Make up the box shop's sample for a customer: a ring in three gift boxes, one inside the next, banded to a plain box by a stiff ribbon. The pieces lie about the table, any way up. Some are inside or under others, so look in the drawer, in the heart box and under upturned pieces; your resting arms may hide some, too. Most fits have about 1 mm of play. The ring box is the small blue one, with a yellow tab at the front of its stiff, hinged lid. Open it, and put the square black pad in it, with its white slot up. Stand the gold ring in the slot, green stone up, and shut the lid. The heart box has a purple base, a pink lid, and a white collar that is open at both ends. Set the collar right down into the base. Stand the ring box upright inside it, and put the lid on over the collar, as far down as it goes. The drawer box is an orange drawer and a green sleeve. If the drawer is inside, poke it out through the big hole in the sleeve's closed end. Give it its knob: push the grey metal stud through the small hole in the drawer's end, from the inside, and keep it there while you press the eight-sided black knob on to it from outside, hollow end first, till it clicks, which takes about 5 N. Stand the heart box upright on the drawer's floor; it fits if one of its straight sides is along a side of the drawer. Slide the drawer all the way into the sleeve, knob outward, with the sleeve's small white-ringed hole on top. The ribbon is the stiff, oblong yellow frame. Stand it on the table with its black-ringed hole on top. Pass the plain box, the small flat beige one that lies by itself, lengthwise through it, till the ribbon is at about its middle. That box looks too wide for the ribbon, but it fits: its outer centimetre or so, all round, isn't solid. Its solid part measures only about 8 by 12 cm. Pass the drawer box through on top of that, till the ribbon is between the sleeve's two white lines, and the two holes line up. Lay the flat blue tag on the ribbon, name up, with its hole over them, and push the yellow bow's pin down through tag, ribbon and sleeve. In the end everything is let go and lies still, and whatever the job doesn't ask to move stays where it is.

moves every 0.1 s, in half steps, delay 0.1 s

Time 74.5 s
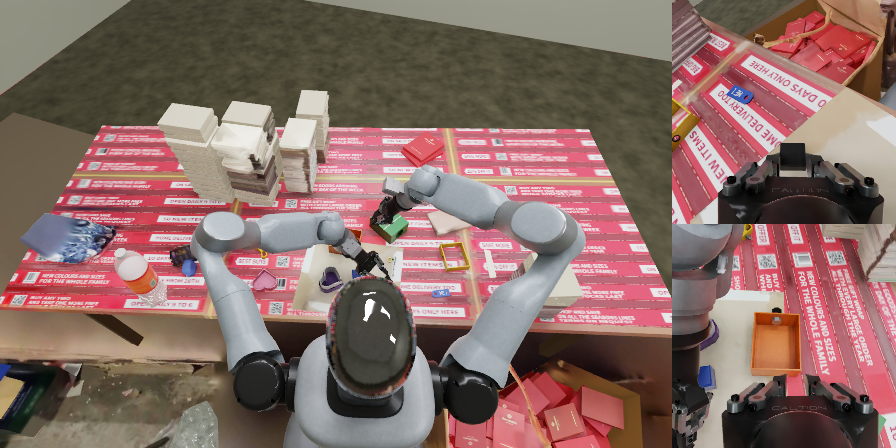C556 R524761426456588517518490598021e603655346 L535788389564573475432538437028e420689366

L489498512525528495490e508484501
L491498511525528495490
L494498508523528493490
L495496510525528492490
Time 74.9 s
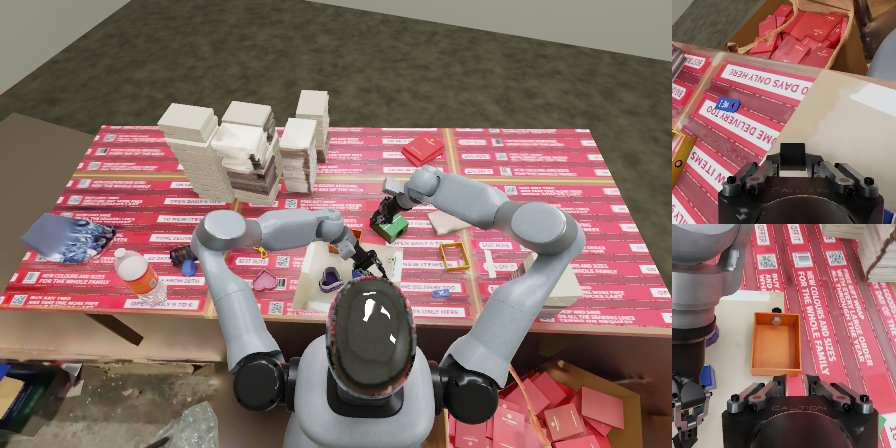C556 R524761426456588517518490598021e603655346 L533788391562575475423552464028e421687366

L494496508525528492490
L492498506523528493490
L494498505523528493490
L497498505523528493490
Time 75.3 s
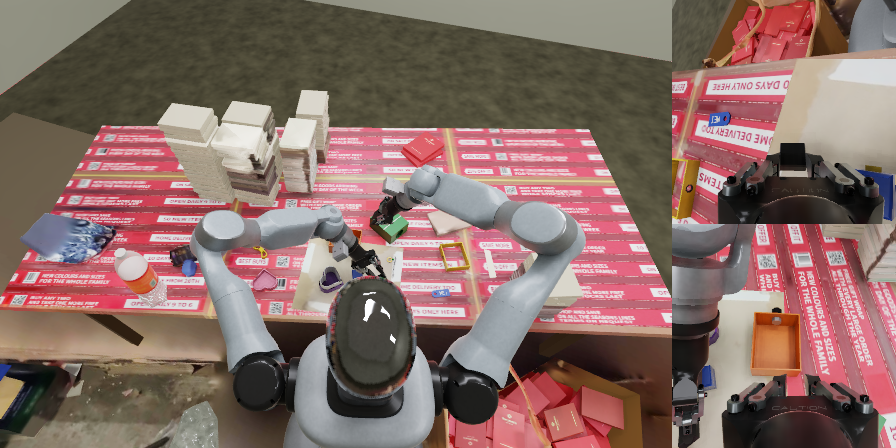C556 R524761426456588517518490598021e603655346 L532787392560576475420559488028e420688366

L495498504523528493490
L497498503523528493490
L497496503523528491490
L500496500523528491490
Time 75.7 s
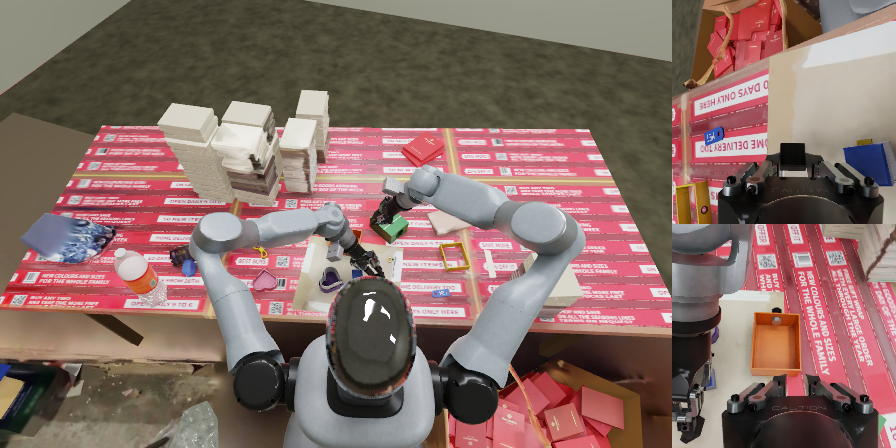C556 R524761426456588517518490598021e603655346 L532787393558578477423562516028e419690366

L499498498522528492490
L500496497523528491490e500490497
L500496500522528489490e502482499
L497498500523528491490
